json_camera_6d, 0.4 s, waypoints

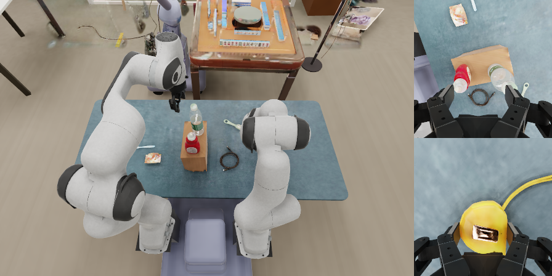R 346 11 1362, 1 49 87, 70 62 -36, 61. L -119 -153 968, 2 50 87, 26 -84 48, 70. Camera 1224, -1 -50 -87
{"right": {"position": [0.346, 0.011, 1.362], "rotation": [0.719, -0.609, 0.336, 0.695, 0.622, -0.360], "gripper": 0.061}, "left": {"position": [-0.119, -0.153, 0.968], "rotation": [-0.965, -0.218, 0.147, 0.262, -0.838, 0.478], "gripper": 0.070}}

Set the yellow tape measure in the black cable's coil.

{"right": {"position": [0.341, 0.002, 1.341], "rotation": [0.722, -0.606, 0.335, 0.692, 0.620, -0.370], "gripper": 0.021}, "left": {"position": [-0.118, -0.155, 0.969], "rotation": [-0.965, -0.221, 0.143, 0.263, -0.837, 0.480], "gripper": 0.070}}
